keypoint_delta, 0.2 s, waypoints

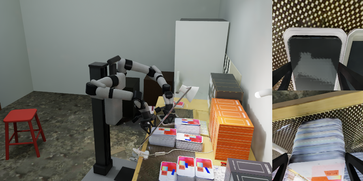R 102 774 1375, 32 94 -14, 39 1 92, 89. L 248 835 1641, 1 100 0, -20 1 98, 70. Base. Camera 863, 0 34 94, 100 0 0

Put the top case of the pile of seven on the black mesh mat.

R498500499501500497506498505 L500500500496500520504500480 B500500500
